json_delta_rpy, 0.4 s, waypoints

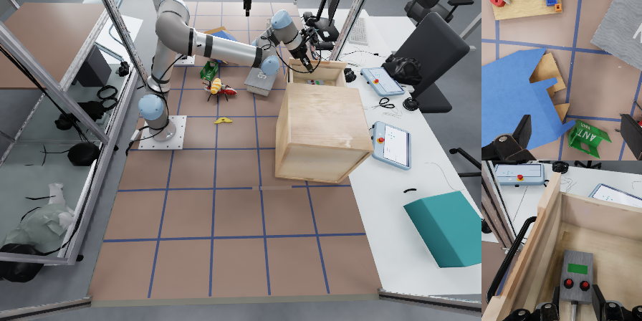R 813 -208 314, 65 1 -76, 13 -99 9, 35. L 500 265 347, -3 -4 -100, 11 -99 3, 89. Camera 421 -1124 993, 3 49 -87, 100 -3 2

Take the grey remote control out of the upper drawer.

{"right": {"position": {"x": -16.2, "y": -16.3, "z": -36.5}, "rotation": {"roll": 8.9, "pitch": 7.6, "yaw": -4.5}}}
